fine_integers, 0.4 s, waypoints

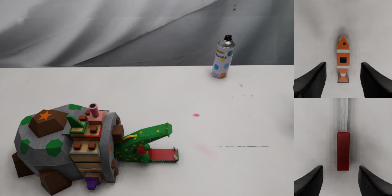R 398 -463 58, 0 0 -100, -35 -94 0, 45. L 213 492 55, -1 0 -100, 98 20 -1, 44. Camera 27 -15 471, 73 4 -68, 0 -100 -5
39842,-46274,5848,30886,-5545,-62,4500,21276,49189,5510,-19775,-24301,148,4375

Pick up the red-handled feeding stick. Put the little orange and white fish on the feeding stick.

39727,-46400,5618,30845,-5657,-70,4586,21300,49160,5526,-19782,-24282,168,4350
